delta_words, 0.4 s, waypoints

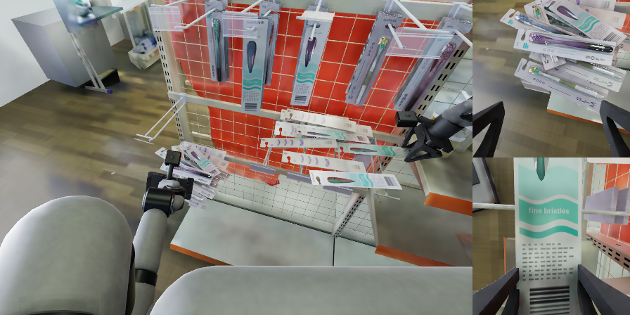R 490 472 472, -26 96 11, 26 -4 96, 46. L -209 612 477, -11 66 75, 98 21 -4, 89. Base. Camera 1305, 0 72 69, 100 0 0

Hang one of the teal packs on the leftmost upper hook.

R left 18 up 14 near 12 tipaway 5 cw 2 tipleft 11 close 5 B500500500
